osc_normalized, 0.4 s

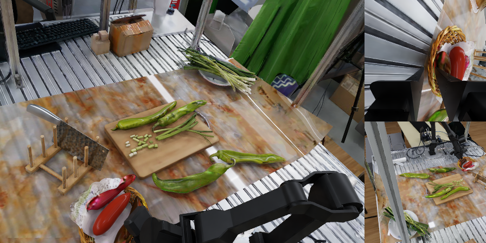R 197 239 33, 51 27 -82, 76 30 57, 22. Camera -28 479 804, 48 -53 -69, -55 -80 23

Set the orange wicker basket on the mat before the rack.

[-0.094, -0.049, 0.173, 0.000, 0.000, 0.000, 0.48]
